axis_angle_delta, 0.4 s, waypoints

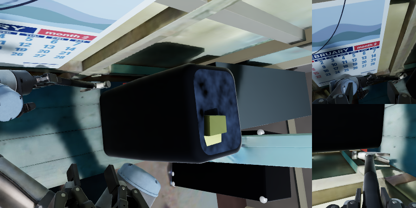R 620 -71 183, 18 -90 -40, -7 40 -92, 32. L 374 52 708, 73 -13 -67, -18 -98 -1, 54. Camera 429 209 1044, 10 -64 -76, -7 -76 64

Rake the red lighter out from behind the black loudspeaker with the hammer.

right position: 0.8 -2.1 -2.5; rotation: -0.97 0.00 0.24 7.6; gripper: 0.0
left position: 0.0 0.0 0.0; rotation: -0.22 0.97 0.05 0.5; gripper: 5.5
